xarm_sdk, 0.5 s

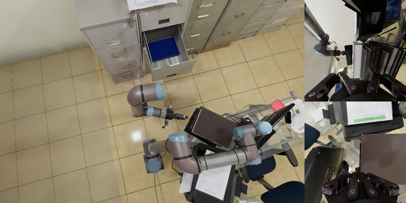R 699 -227 1087, 6 -5 -100, -75 66 -8, 1. L 350 -14 1030, 90 -42 -8, -7 4 -100, 76. Camera 39 -107 2306, 6 23 -97, 97 -26 0
right.set_servo_cartesian([699.5, -227.4, 1087.5, -175.4, -0.1, -131.5])
right.set_gripper_position(10)
left.set_servo_cartesian([349.9, -13.9, 1030.2, -94.8, 0.3, -115.1])
left.set_gripper_position(734)

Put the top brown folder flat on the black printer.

right.set_servo_cartesian([699.5, -227.4, 1087.4, -175.3, -0.1, -131.5])
right.set_gripper_position(2)
left.set_servo_cartesian([349.8, -11.8, 1024.6, -94.0, 0.0, -115.2])
